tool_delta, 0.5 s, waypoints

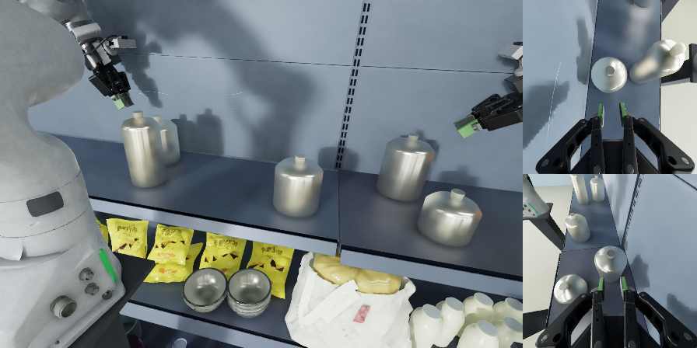R 468 178 605, -69 66 30, 36 -5 93, 35. L -399 199 817, 45 88 -12, -13 -7 -99, 35. Camera 379, 1 46 89, 100 -3 0

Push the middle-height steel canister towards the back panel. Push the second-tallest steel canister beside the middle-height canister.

R441496554500499500499 L466495571500500500501
